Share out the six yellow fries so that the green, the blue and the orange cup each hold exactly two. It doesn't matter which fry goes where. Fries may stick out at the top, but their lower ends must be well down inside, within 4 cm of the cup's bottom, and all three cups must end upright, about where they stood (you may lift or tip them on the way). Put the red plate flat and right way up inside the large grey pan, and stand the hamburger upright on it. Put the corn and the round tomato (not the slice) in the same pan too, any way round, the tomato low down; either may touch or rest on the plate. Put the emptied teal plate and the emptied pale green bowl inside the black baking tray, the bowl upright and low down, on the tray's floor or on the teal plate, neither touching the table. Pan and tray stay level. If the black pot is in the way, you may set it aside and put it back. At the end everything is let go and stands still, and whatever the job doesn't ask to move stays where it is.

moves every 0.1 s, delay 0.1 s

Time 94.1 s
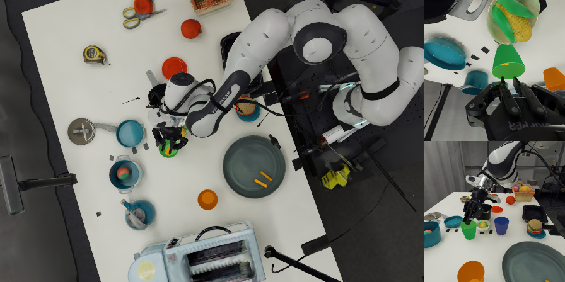C585 R461816266478578442591495460026e567706341

R586483478504529468500
R595495477507535464500
R596503478510540462500
R594505480513544462500
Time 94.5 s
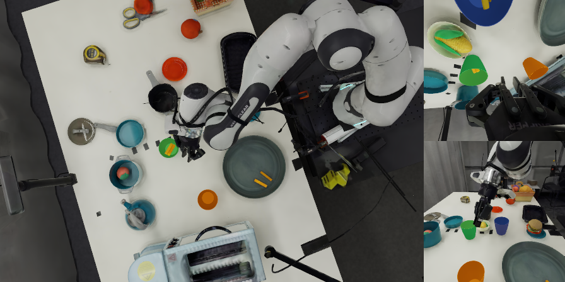C585 R486814259491586451568469433026e576690331

R591504480515546464500
R589503479517548466500
R589503477518548469500
R590505475519548471500
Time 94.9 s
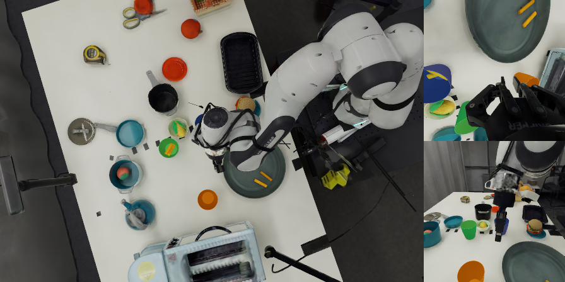C585 R513818253505595468516468407026e585678314

R590507474519546474500
R590510474519543477500
R579512477517535482500
R570514480514527486500
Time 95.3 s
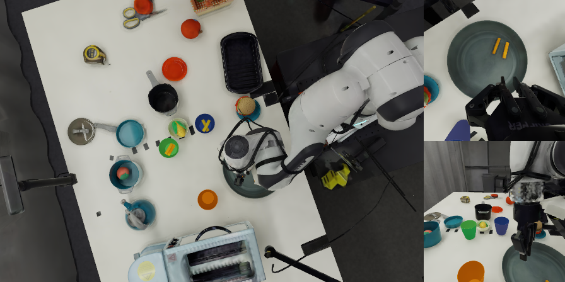C585 R536820247516597481470486406026e593673304

R548515487509516491500
R531516492505509494500
R514512495502503497500
R505508495
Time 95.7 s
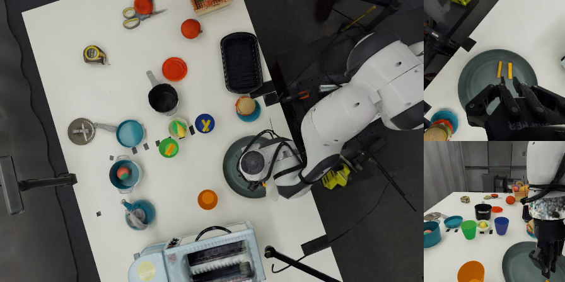C585 R551824245522597487451500413026e597671299

R502506493
R502506491
R502506490
R502506490
R502506490
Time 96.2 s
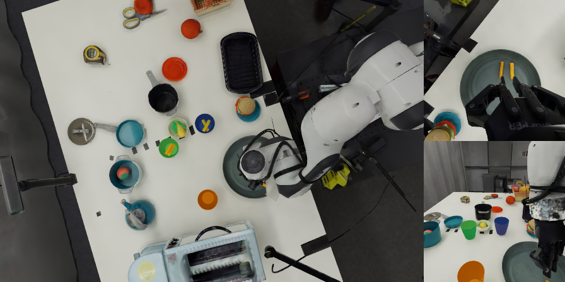C585 R551824245522597488451500413026e596671299

R501505492
R499504494
R498502496
R497500497
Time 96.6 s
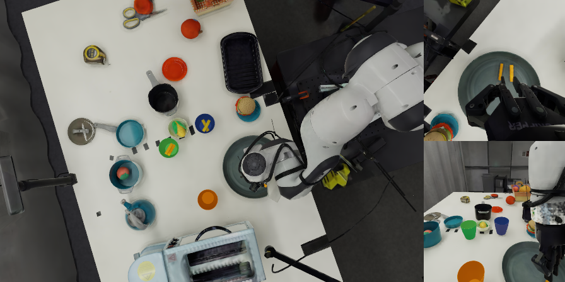C585 R552826244522597488452500412026e596672298

R498499498
hold
hold
hold
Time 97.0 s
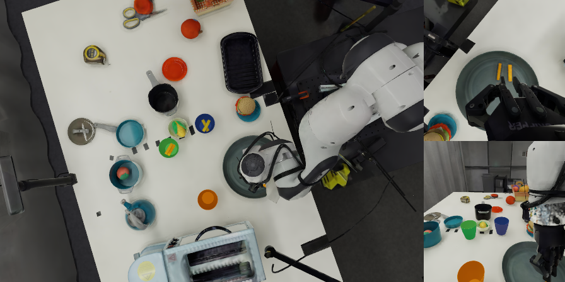C585 R552826243522597487452500412026e595673298

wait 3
R501505501500502500535
R502510500500503500535
R502516500500503500533
R502520500500503500524
